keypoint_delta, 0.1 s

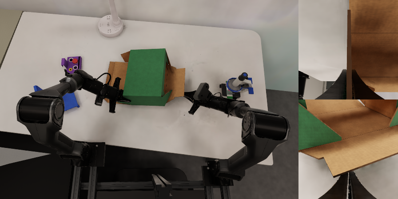R 173 813 321, -74 49 45, 52 1 85, 0. L -99 805 292, 72 69 -9, 11 1 99, 3. Camera 878, 0 94 34, 100 0 0

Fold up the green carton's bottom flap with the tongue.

R476471500503499505503499505 L500500501499501494500501503
